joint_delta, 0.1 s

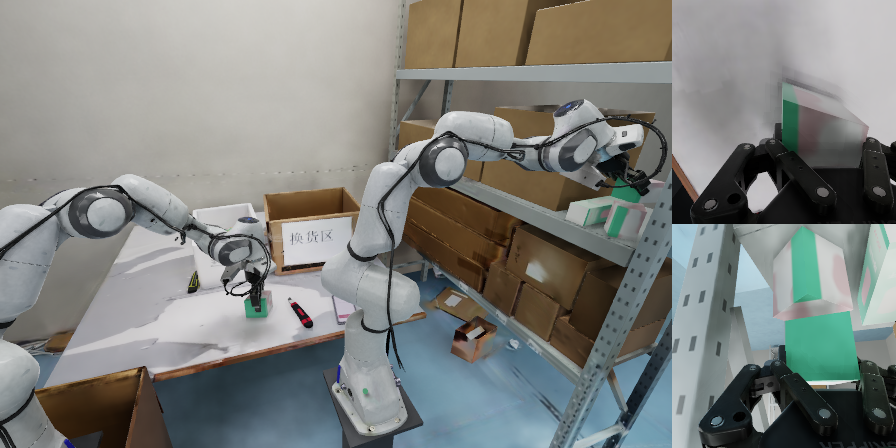R joints -53 19 -44 -87 2 150 16, -33 -1194 514, -22 -73 -64, 95 -30 2, 59. L joints -37 39 -17 -101 16 138 42, 406 -142 41, 1 0 -100, 96 -27 1, 63. Camera -607 -98 808, 86 -29 -41, -32 -95 0

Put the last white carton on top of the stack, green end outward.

R503513500491496513506460 L500500500500500500500460
